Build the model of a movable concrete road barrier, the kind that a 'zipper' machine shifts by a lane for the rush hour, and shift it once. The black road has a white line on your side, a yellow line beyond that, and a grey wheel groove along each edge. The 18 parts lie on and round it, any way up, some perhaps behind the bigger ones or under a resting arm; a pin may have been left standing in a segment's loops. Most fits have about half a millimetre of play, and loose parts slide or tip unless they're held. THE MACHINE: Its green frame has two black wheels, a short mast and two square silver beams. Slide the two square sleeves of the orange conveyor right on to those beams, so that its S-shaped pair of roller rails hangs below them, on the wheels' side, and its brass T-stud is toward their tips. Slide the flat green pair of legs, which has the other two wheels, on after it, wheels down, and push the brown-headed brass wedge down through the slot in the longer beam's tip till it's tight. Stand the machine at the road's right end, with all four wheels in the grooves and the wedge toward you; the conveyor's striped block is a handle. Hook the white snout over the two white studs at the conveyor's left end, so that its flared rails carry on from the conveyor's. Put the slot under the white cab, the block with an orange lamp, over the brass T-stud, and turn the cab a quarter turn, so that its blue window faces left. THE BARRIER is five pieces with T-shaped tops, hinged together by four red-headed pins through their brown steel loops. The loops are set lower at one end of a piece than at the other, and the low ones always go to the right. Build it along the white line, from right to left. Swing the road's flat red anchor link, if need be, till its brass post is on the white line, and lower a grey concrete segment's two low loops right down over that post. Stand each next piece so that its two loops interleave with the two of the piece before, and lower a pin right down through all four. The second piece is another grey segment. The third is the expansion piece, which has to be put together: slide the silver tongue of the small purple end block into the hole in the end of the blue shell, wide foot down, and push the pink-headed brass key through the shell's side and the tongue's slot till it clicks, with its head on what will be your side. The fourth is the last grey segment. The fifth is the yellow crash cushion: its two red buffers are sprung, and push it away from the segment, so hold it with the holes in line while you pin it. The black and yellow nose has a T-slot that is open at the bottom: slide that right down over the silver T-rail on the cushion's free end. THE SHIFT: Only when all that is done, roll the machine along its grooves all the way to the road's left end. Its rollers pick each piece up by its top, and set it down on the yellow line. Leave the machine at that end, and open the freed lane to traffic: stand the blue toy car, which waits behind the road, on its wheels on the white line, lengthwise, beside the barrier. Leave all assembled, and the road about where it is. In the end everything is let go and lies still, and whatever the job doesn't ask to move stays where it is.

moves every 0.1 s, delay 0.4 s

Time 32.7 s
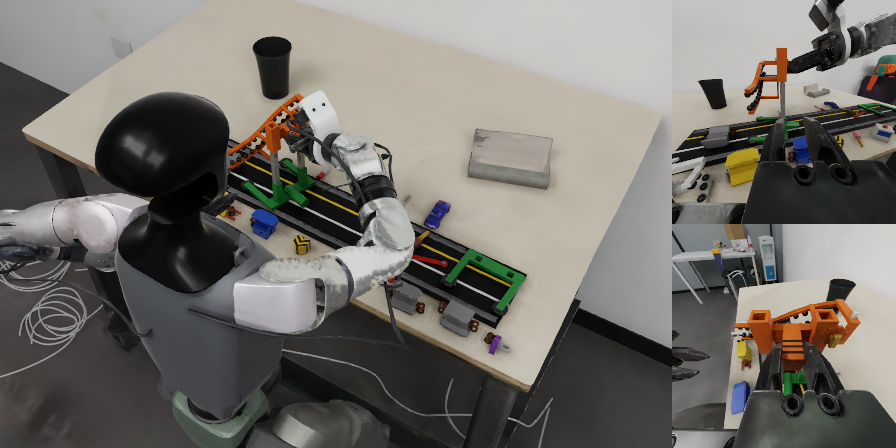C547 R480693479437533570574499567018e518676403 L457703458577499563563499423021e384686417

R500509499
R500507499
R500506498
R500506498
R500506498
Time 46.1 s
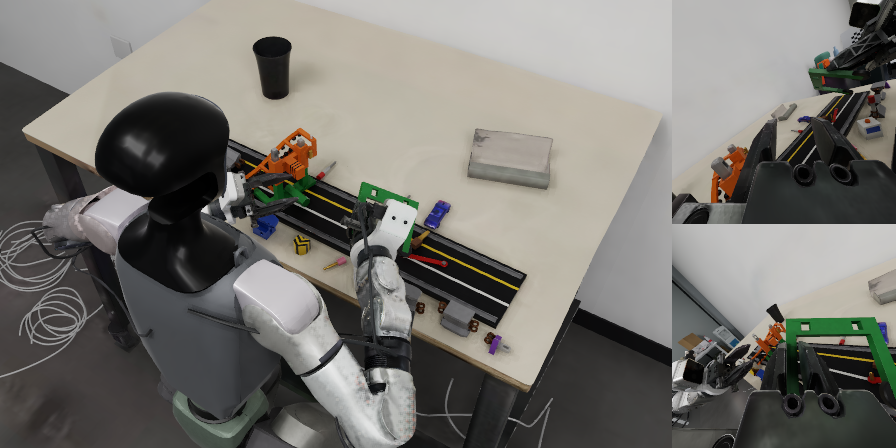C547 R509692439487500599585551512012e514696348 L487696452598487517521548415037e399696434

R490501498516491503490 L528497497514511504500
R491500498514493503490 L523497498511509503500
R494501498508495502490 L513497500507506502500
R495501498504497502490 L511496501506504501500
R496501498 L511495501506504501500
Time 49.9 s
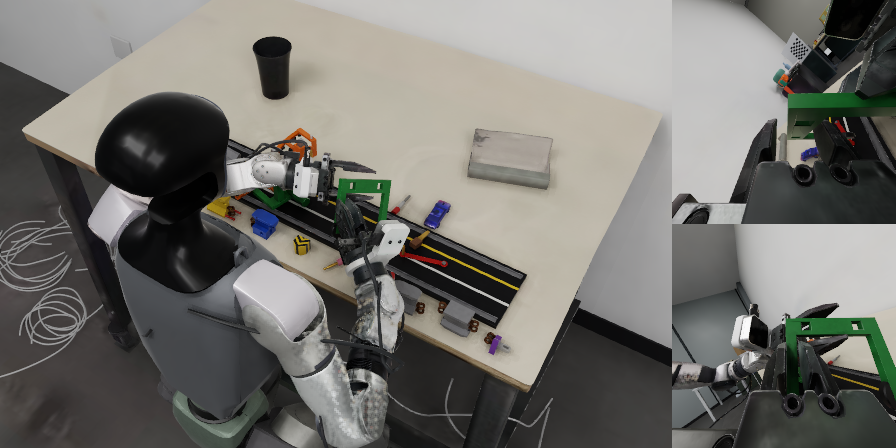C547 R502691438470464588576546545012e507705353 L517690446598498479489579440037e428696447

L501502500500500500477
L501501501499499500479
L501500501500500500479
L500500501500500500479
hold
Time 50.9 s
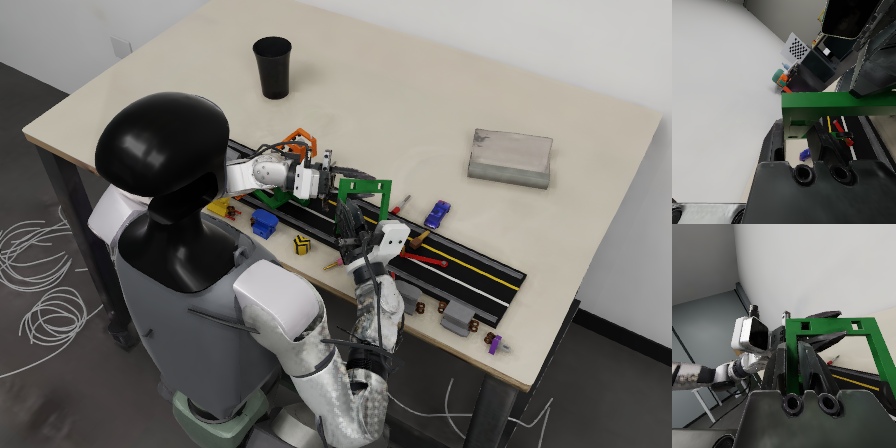C547 R503691438470464588576546545012e507705353 L517691446598498478488579440022e429696447

R500500500500500499509
L500498498
L500498498
L500498498
R509496491 L500499498
R517490483 L500499498
R521489471 L500499498
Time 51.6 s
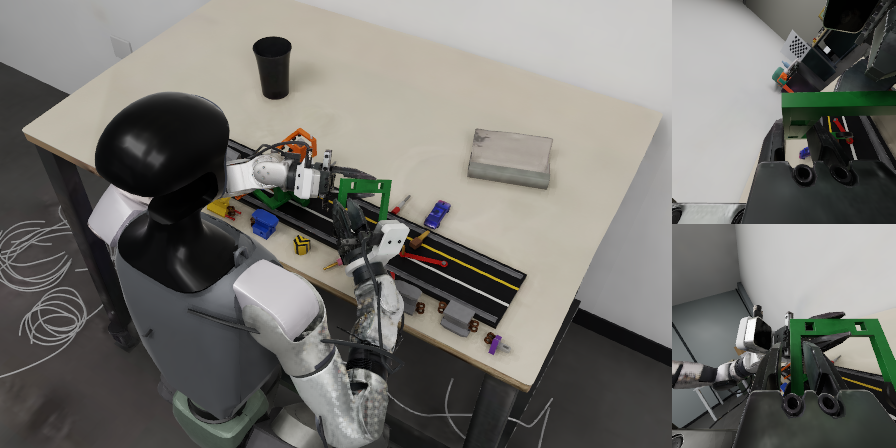C547 R502690438469464588576546546022e507704352 L517691447598499479488579440022e429696447

R520490465
R517493466
R512493480
R507494492
R504496498
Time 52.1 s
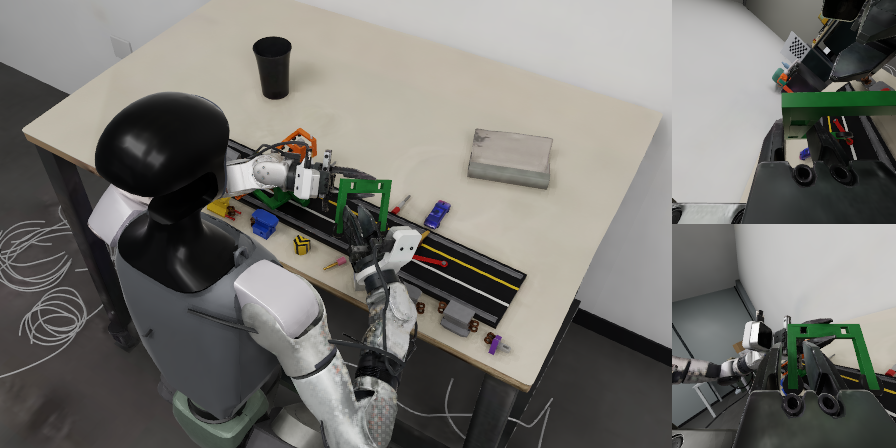C547 R508689430469466589577546545022e509701347 L517691446598498479488580440022e429696447

R503498498
R503498498
R503499499
R502499499 L500500500506499505490
L499499500513498510490
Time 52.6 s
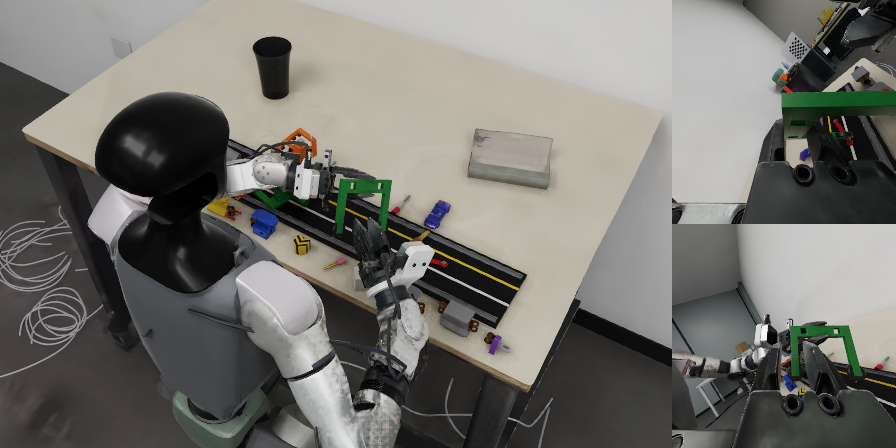C547 R510688425469464588576546546022e509697342 L517691446598498479488580441022e429696447

L499499501518498514490
L499501501519498515490
L498501502519498515490
L497501504519497514490
L497501505520497513490
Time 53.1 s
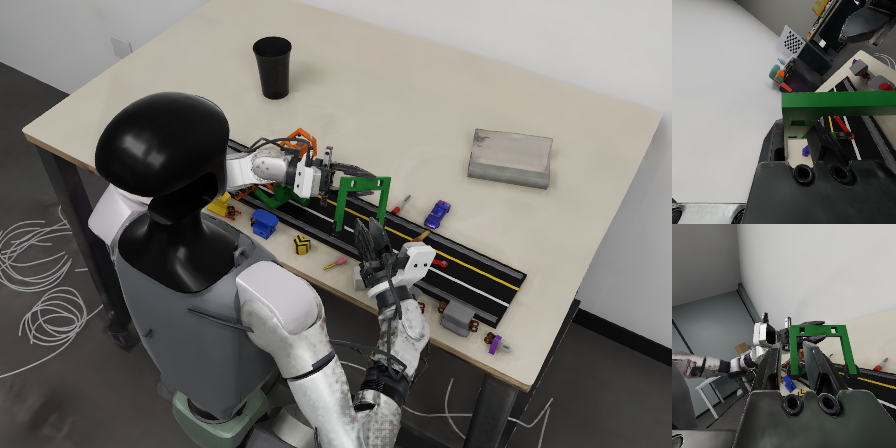C547 R510687425469464588577546545022e508697342 L517690446598509480482585450022e428693449

L497501507520498513490
L496501509521498513490
L495500511521498512490
L493500513521498512490
L492500514521498512490
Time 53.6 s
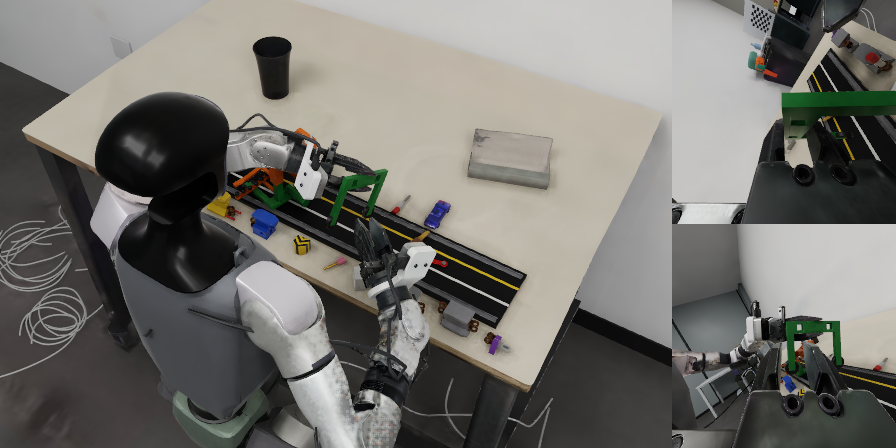C547 R510687425470464588577546545022e508697342 L517688446594533488465591477022e429684453

L491500515521498512490
L491500516521499512490
L489500518521500512490
L487500519521500513490
L485501521520501514490
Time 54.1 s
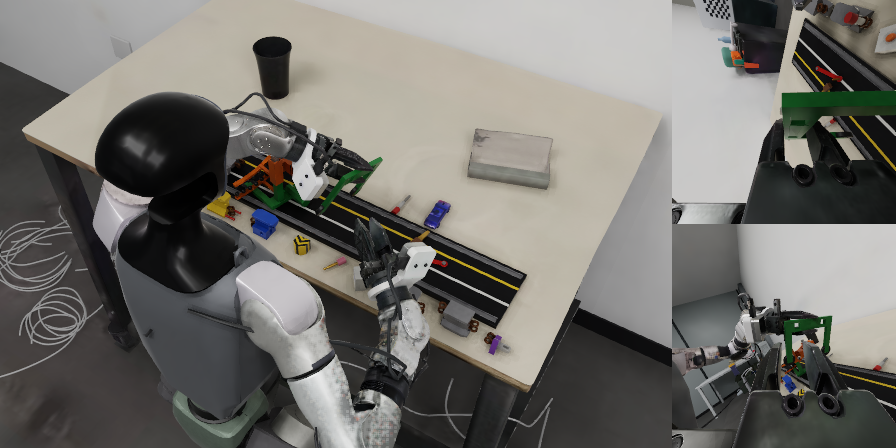C547 R510687425470464588577546545022e508697342 L514687449587550501450586506022e430676456

L484502521519501514490
L482504523519502514490
L481504524518503515490
L479504525518504515490
L478505525517505516490
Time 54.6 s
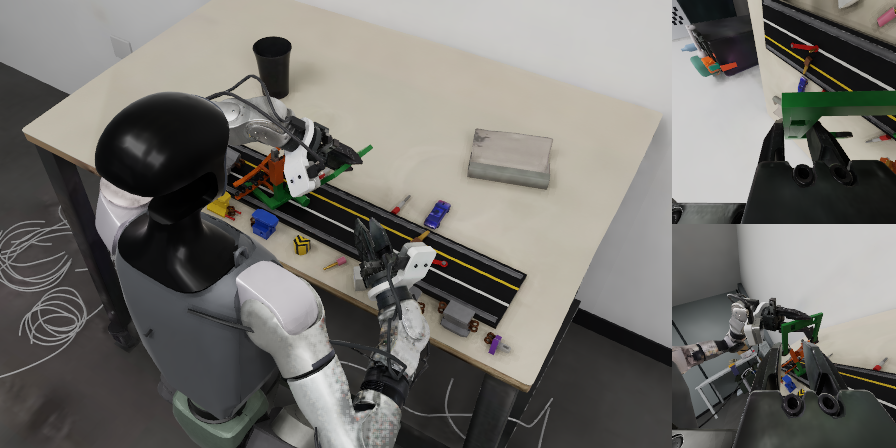C547 R511687425470464588577546545022e508697342 L509687454577563514437569534022e429668457

L475507527517505516490
L474508528517506516490
L471509531517506516490
L470509533516507516490
L471508533514506513490
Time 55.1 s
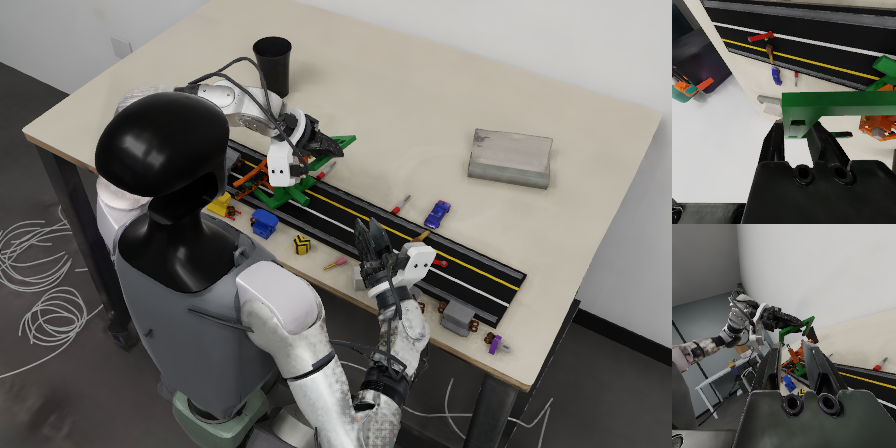C547 R511687425470464588577546545022e508697342 L500688462564572526429542556022e426662456

L474507531512504510490
L478505527510502508490
L482503523508501506490
L487502517505500504490
L490504515504499502490
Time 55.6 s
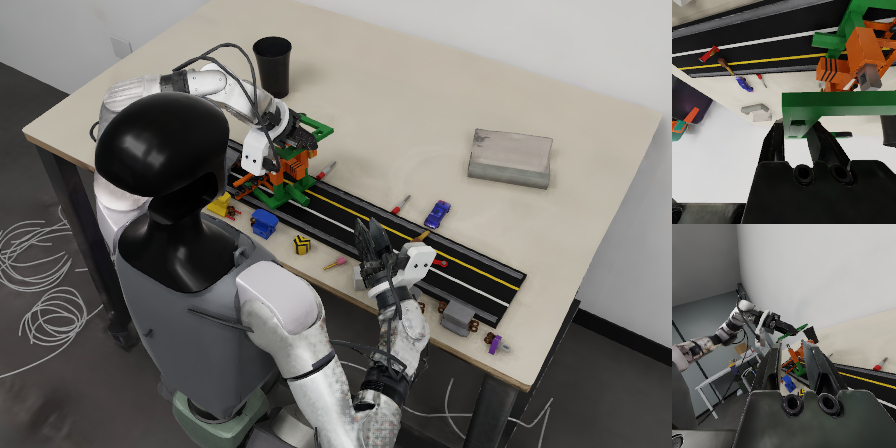C547 R511687425470464588577546545022e508697342 L489692473552577536431513572022e423659456

L492506513502498502490
L492507513502498501490
L492507511502498501490
L492508511502498501490
L493507510502498501490
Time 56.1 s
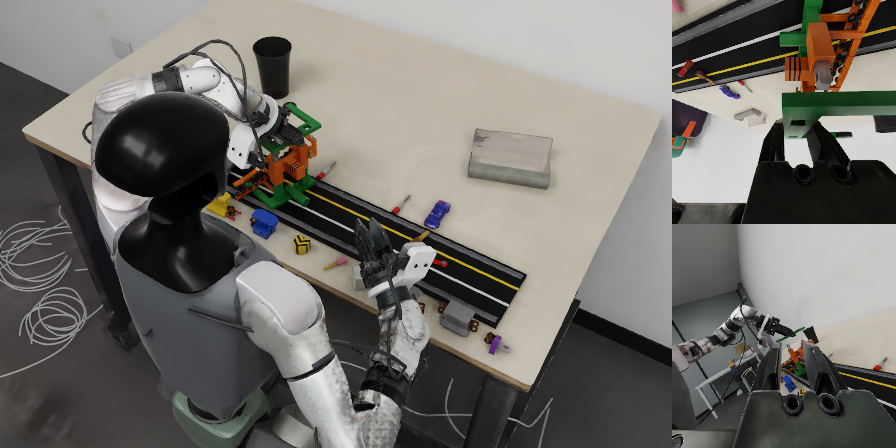C547 R511687425470464588577546545022e508697342 L485694478549577540434503575022e420659455

L494506510
L495504509
L496502507
L496502506
L496502505
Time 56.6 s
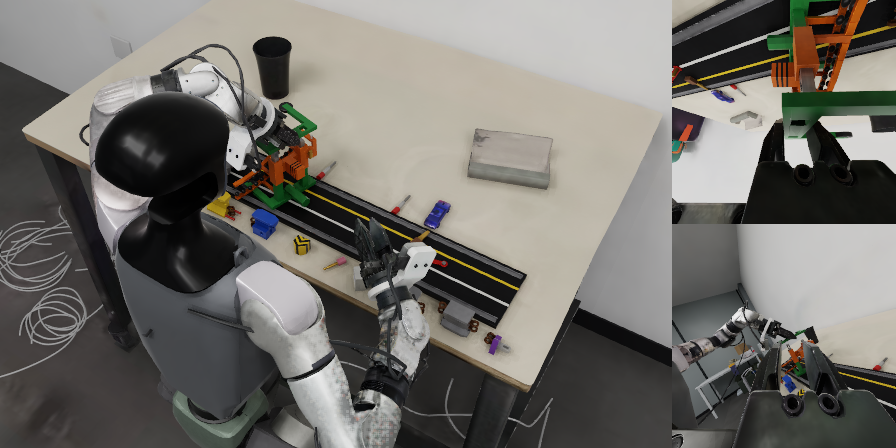C547 R511687425470464588577546545022e508697342 L483697480548577542434500575022e419660455

L496501506
L496501506
L497501504
L498500504
L499500502
hold
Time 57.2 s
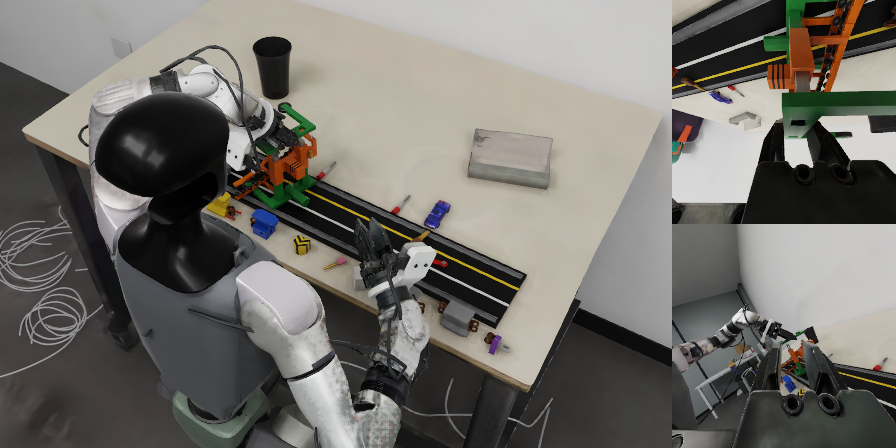C547 R511687425470464588577546545022e508697342 L482697481548577542434500575022e419660455

hold
hold
L500503500
L499507500
L499510500
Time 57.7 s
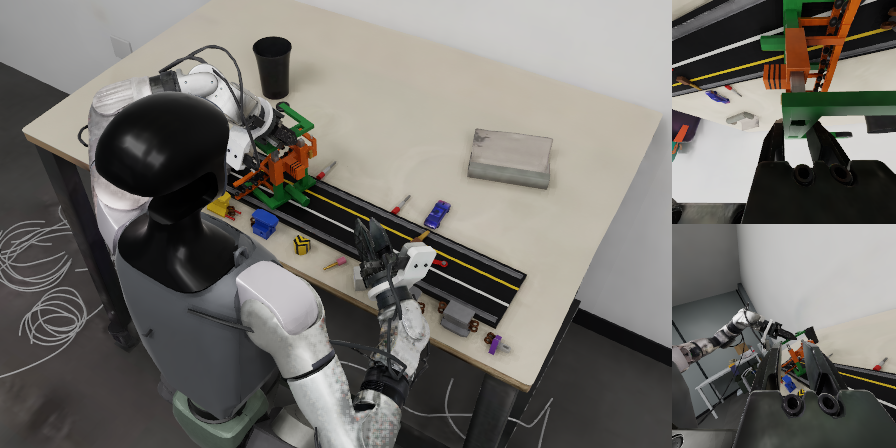C547 R511687425470464588577546545022e508697342 L482698482548577543433500574022e419660455

L500510499
L501509499
L500510500
L500508500
L501508499
L501508499
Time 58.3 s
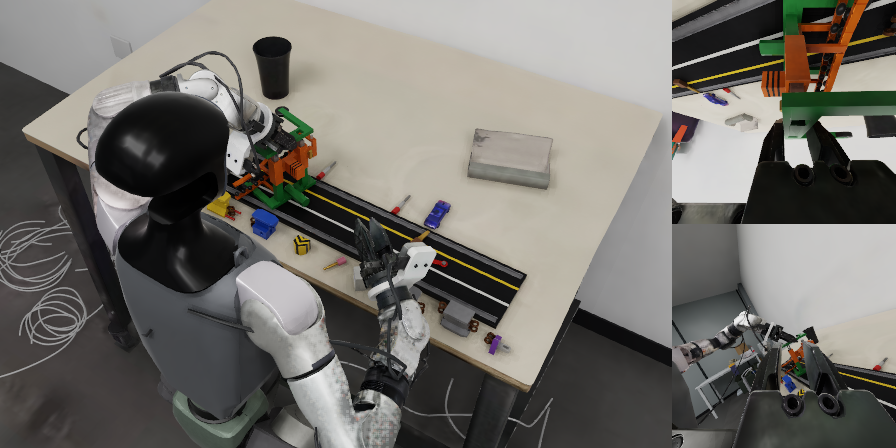C547 R511687425470464588577546545022e508697342 L481701482548577543432501574022e418662455

L501509499
L501506499
L501503499
L501501498
L501500498
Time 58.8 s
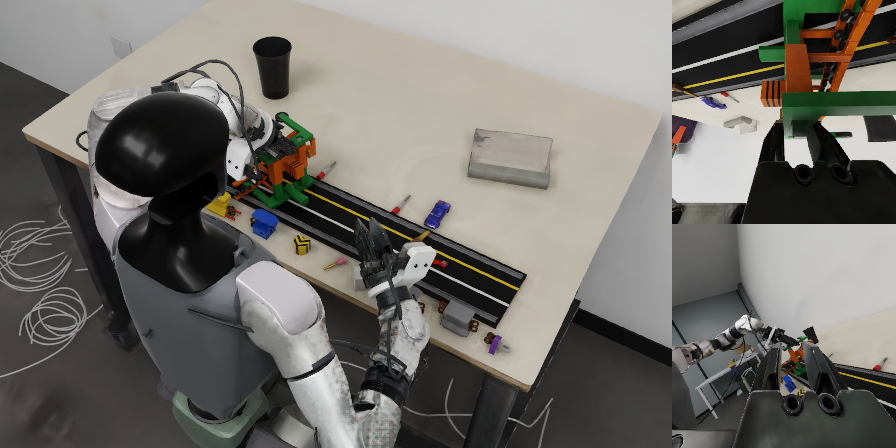C547 R511687425470464588577546545022e508697342 L481705482547577543432501573022e418663455

L501500498
hold
hold
hold
R504505507495506499500 L501500499500501501514
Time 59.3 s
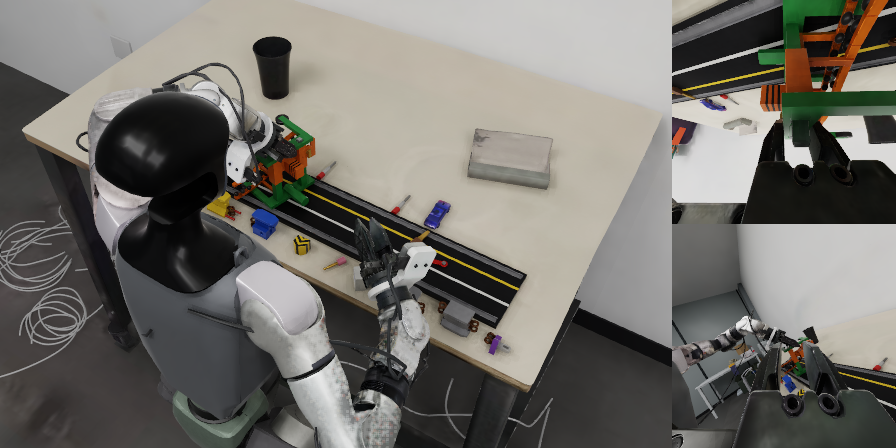C547 R511687425470464588577546545022e508697342 L481705482547577543432500574022e418664455

R509510513490512497500 L501500499500501501512
R510514516487516495500 L500500500500501500510
R510516516486516494500
R509517515486516495500 L499485501499498498500
R508518515485515495500 L497471500498497497500
R507517514485515495500 L494469496493493491500
R507517514485514495500 L491477495489490486500
R508517513484514495500 L492484493486489483500
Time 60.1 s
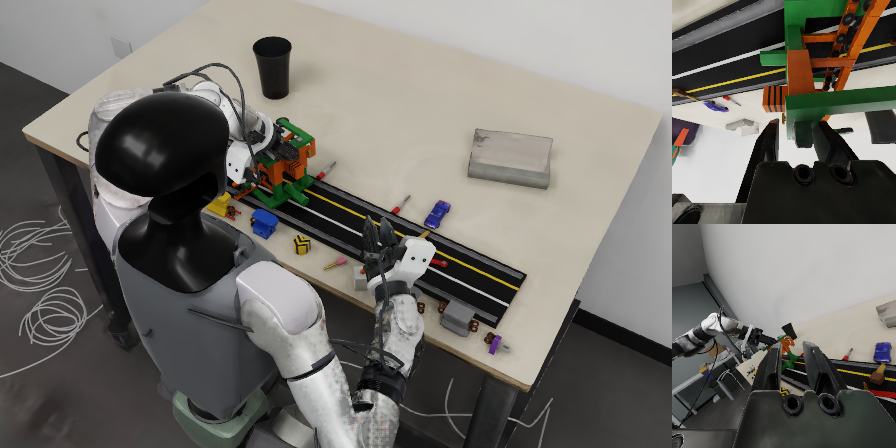C547 R516693430489482598586547518022e508697342 L481705482548577543433500575033e417663455

R508517513484514495500 L495486491486490482500
R507518512483513496500 L497487492485491481500
R508518511483513496500 L497488492485491481500
R508519511483513496500 L498489493484491481500
R508520511483513496500 L499489493484491481500
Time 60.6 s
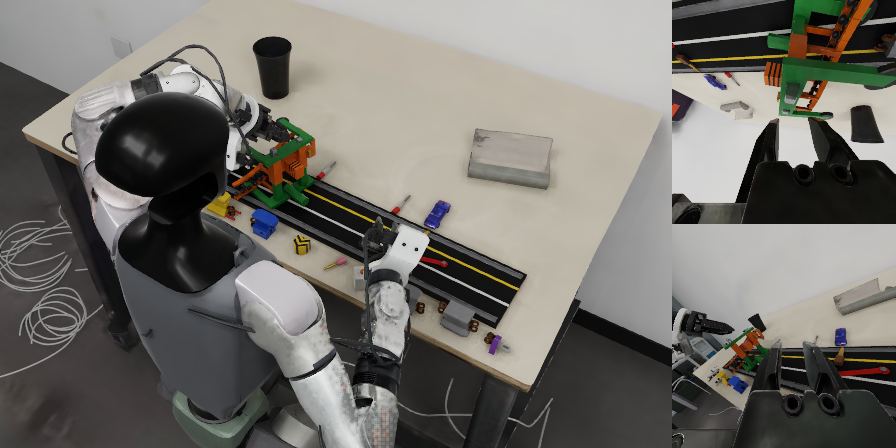C547 R521701436512505599590542487022e510698345 L477695481554574541425521563033e411661452

R508520510482513497500 L500490493484492481500
R509521509481513497500 L500491493484492481500
R509523509481513498500 L501492494483492481500
R509524509480512498500 L501493494483491482500
R510524509480512498500 L501494494483491482500
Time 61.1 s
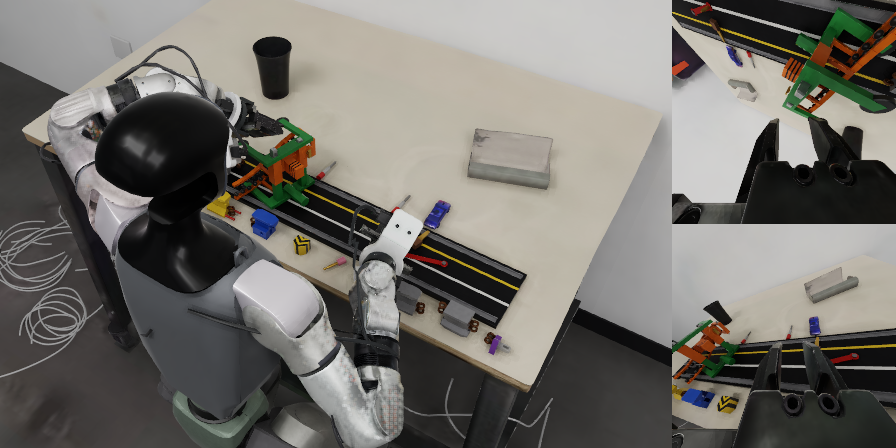C547 R526708441533527590586530459022e513700353 L475691479567566534426552543033e403661448

R510524508480511498500 L500495493483491482500
R509524508480511498500 L501496493482491482500
R510524508480511498500 L501497493482491483500
R506516505486507499500 L500499493482491483500
R502509502493503499500 L499501493482490484500
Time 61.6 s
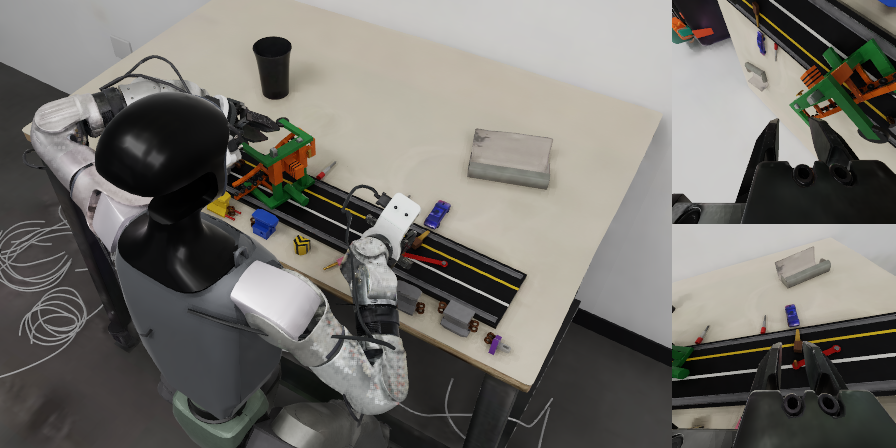C547 R532716445551548571577512437022e515702366 L475690477578556528438577519033e399661445

R499502501 L499503493481490484500
R497498504 L499503493481490484500
R497497504 L498505493481490484500
R497497504 L497506492482490484500
R498497503 L497507492482489485500
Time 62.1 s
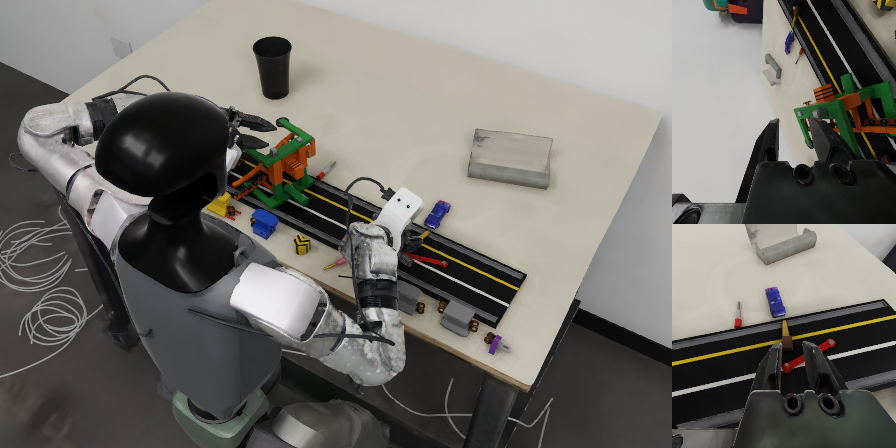C547 R535723446558559556570500428022e515702375 L475689474586543527458590491033e396660442

R499498502 L497508492482489485500
R500498502 L496509492482489485500
R500498501 L495510492481489485500
L495510491481489485500
L495511491482489485500
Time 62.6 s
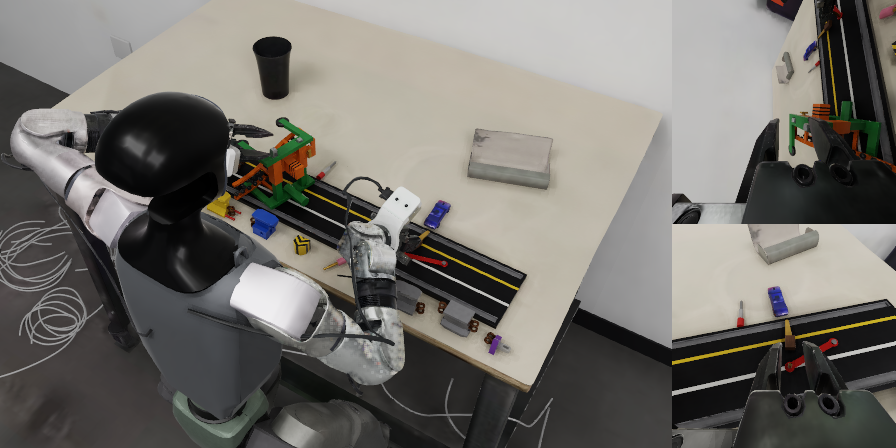C547 R534722446557559557570500429022e515702375 L474691471590529531483591463033e394660440

L495512490482489485500
L495513491482489485500
L494513492482489484500
L494514492482489484500
L494514493482489484500
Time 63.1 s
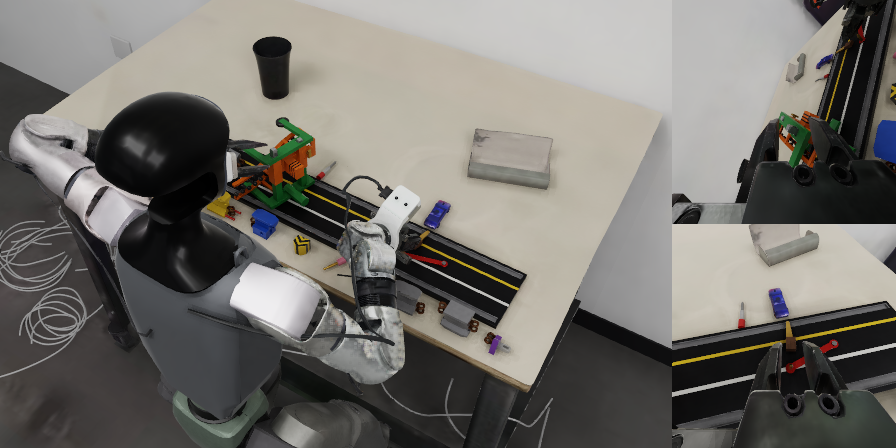C547 R534722447558558557570500429022e515702376 L472695468590518540510580441033e394663440

L493515495482489485500
L493515498482489485500
L493515500483489485500
L494515503483490484500
L494516505483491484500e501528495
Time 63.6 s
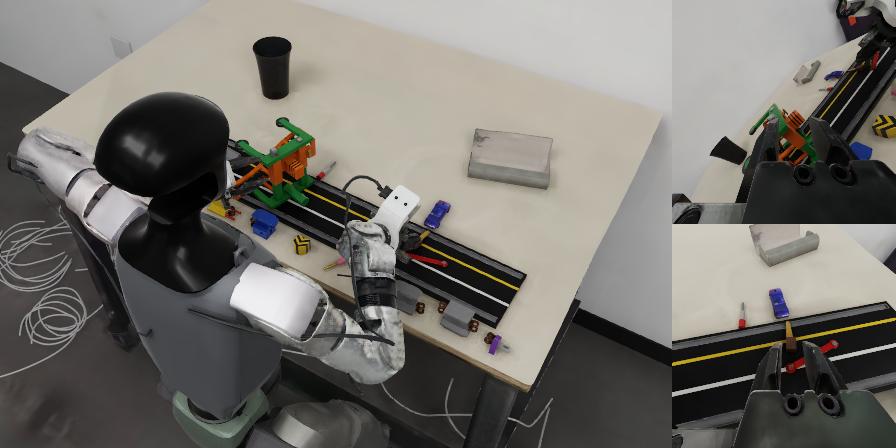C547 R534722447558558557571500429022e515702376 L471699465586507550537558427033e394670441

L496515509482491484500e502528494
L499510512484492485500
L501505511489495488500
L499506509491496492500
L499506507493497494500
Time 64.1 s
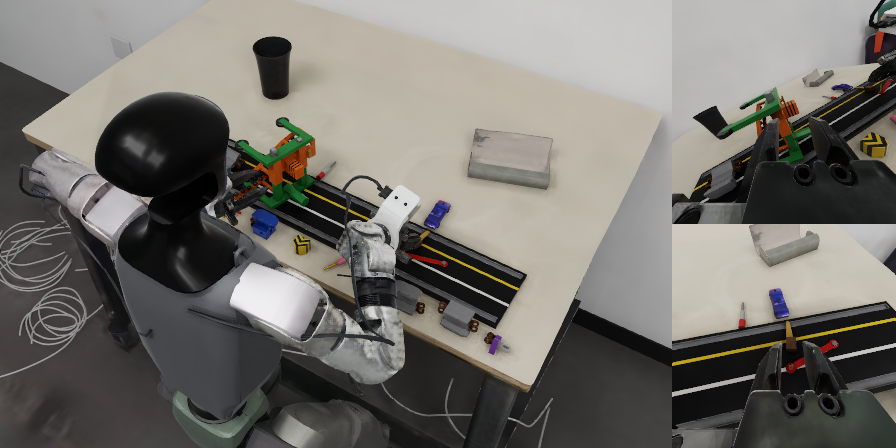C547 R534722447558558557571500429022e515702376 L469706466579502561558527423033e396680441

L500506507493498495500
L501506507493498495500
L501505507493498495500
L501504507493498494500
L500503504495499496500
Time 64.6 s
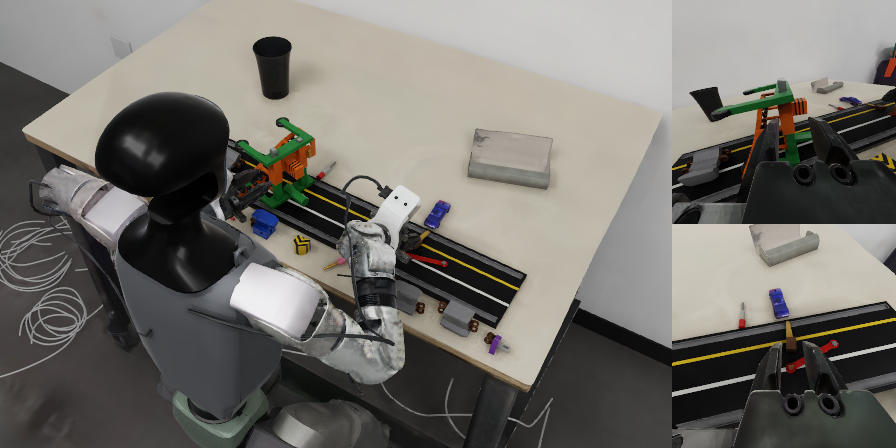C547 R534722447558558557571500429022e515702376 L470708471576499566565510425033e398686440

L499502502497499498500
hold
hold
L500501499
L499501499
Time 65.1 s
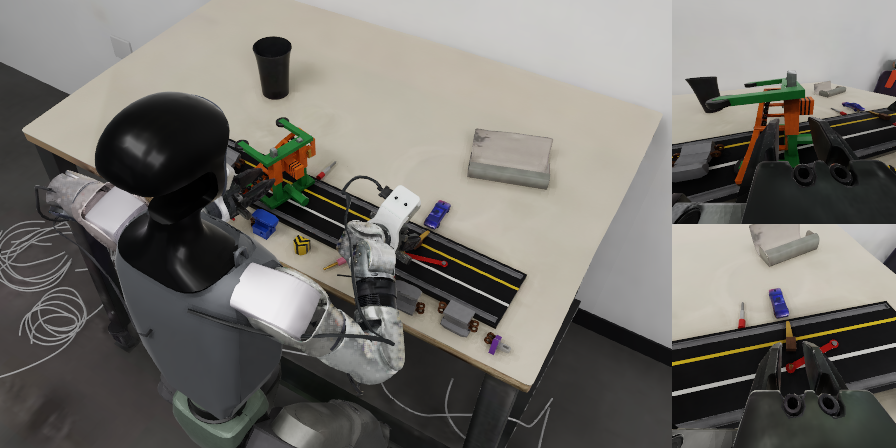C547 R534722447558558557571500429022e515702376 L470709474574499567567501426033e399689440

L499501498
hold
hold
hold
hold
hold
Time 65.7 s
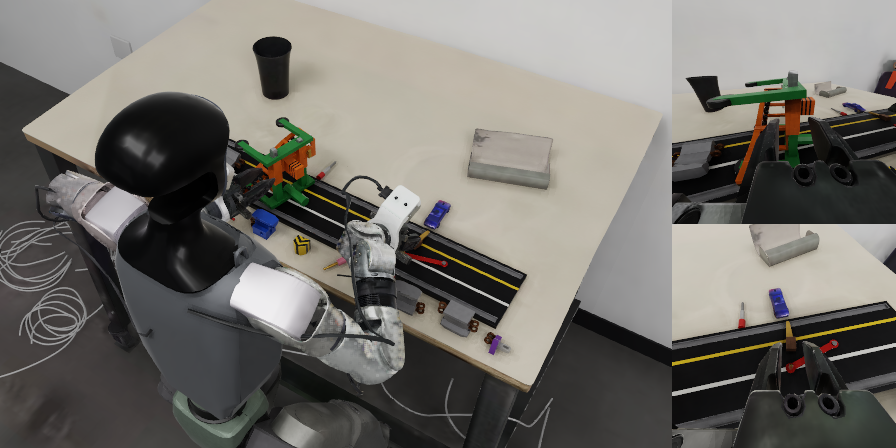C547 R534722447558558557571500429022e515702376 L470709474574499567567500426033e399689440

hold
L505501505
L509501509
L510502512499499500500
L508502511
L505501508
L505500507
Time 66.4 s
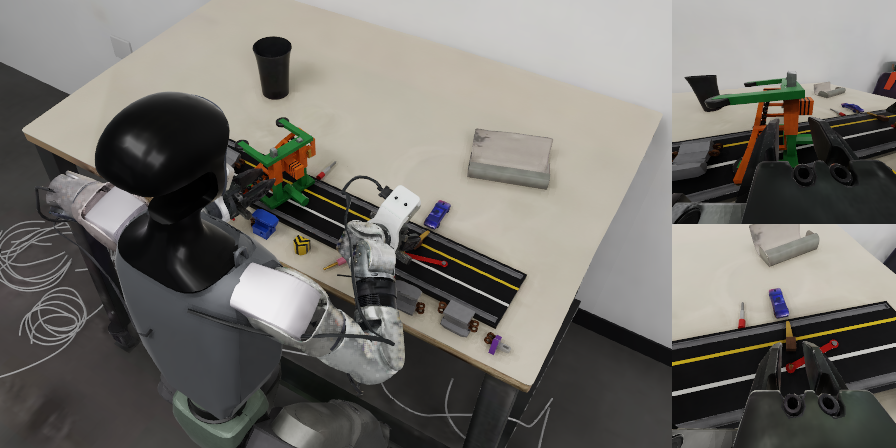C547 R534722447558558557571500429022e515702376 L472709474574499567567499426033e400689440

L506499507
L507499508
L507499508
L506499508
L504499506
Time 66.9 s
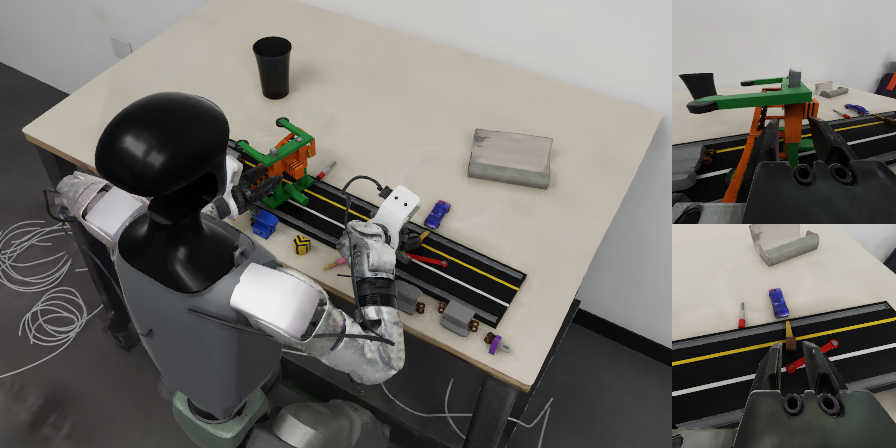C547 R534722447558558557571500429022e515702376 L474710477574500568568499426033e402690441

L502499504
L502499503
L502498502
L501498502500500500468
L501498502501500500468
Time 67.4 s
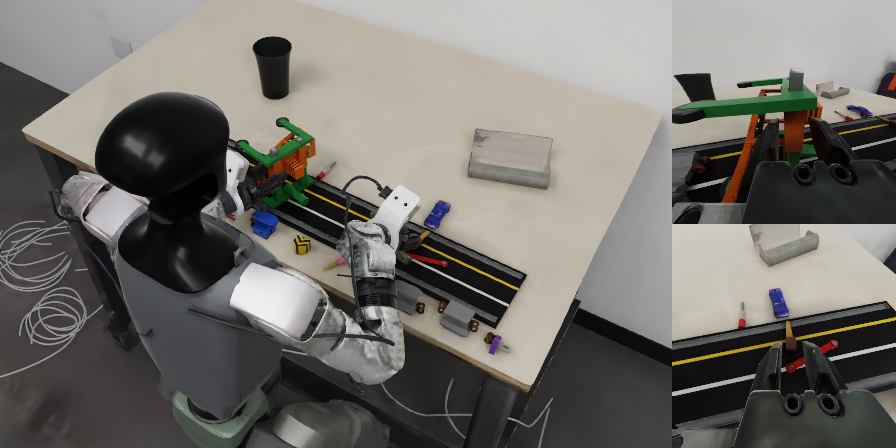C547 R534722447558558557571500429022e515702376 L476710479574500568568499426033e404691442

L501498502500500500481
L501498501500500500483
L501499501500500500483
L500499500500500500483
hold
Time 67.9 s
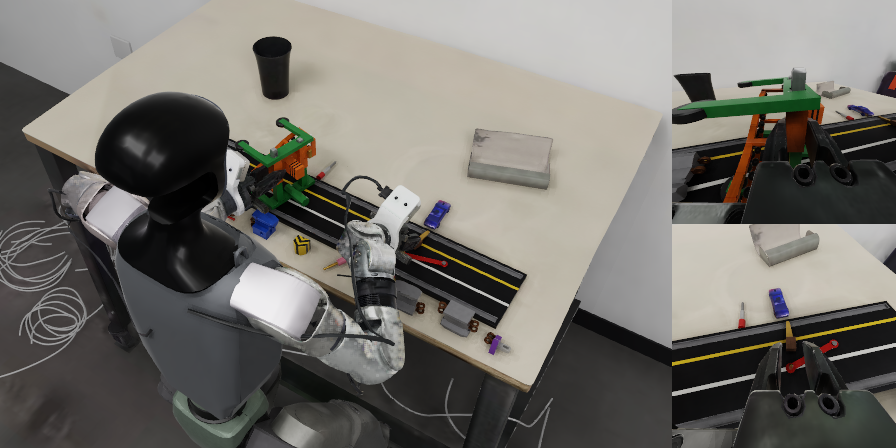C547 R534722447558558557571500429022e515702376 L476710479574501568568499426018e404691442

hold
hold
hold
R500500500500500500507
R500500500500500500507
R500500500500500500505
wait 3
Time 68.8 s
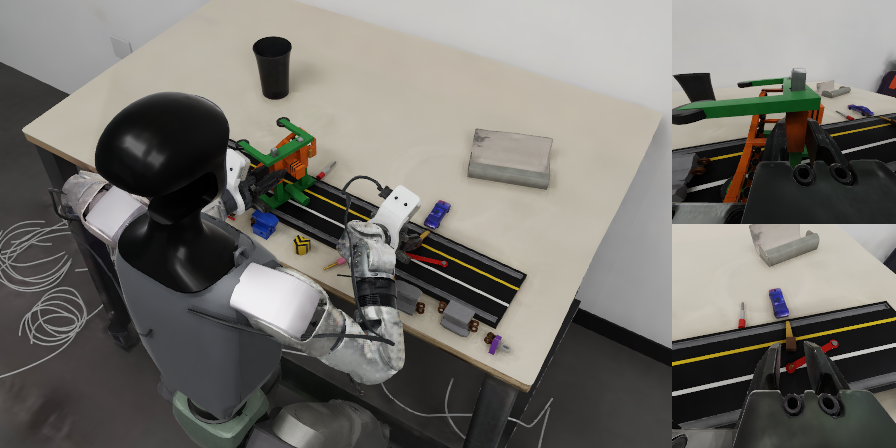C547 R534722447558558557571500429028e515702376 L476710479574501568568499426018e404691442

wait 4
R503506502
R504510504
R506512504
R505510504499501499500
R504506503
R503505503
R503504504
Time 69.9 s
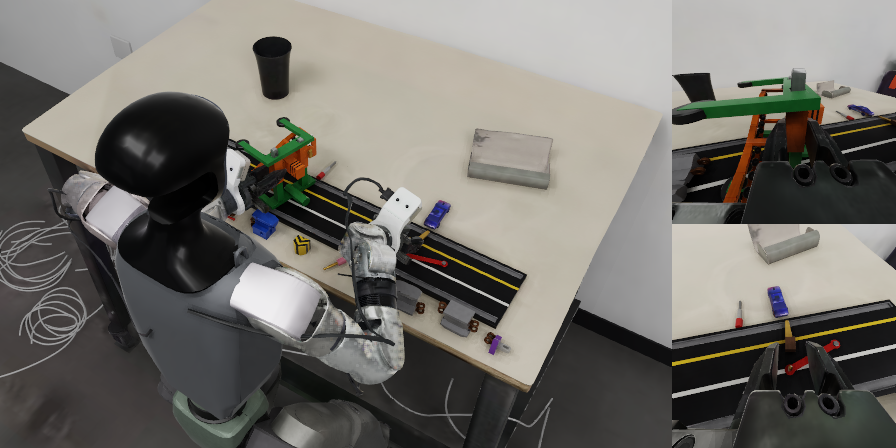C547 R535725447558559557570499429029e515702376 L476710479574501568568499426018e404691442

R503505505
R503505505
R503503504
R502500503
R501499502
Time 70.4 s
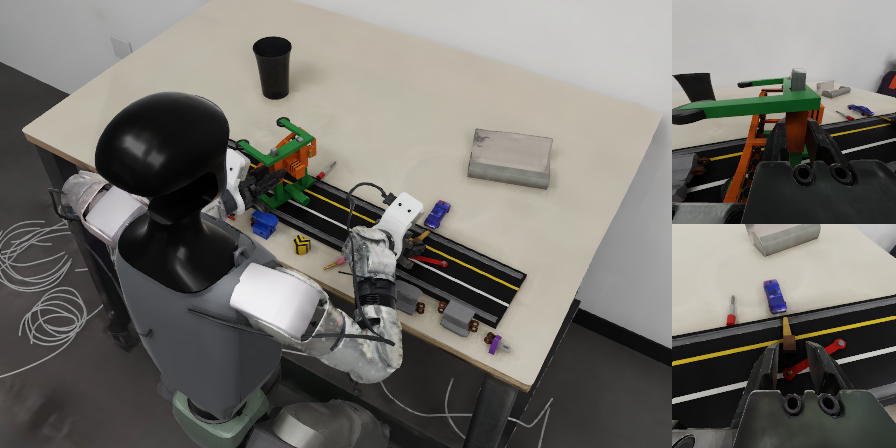C547 R536728448558559555570498428029e514702376 L476710479574501568568499426018e404691442

R500499502
R500499502
R500499502501500500471
R500499502501500500471
R500499501501500500484
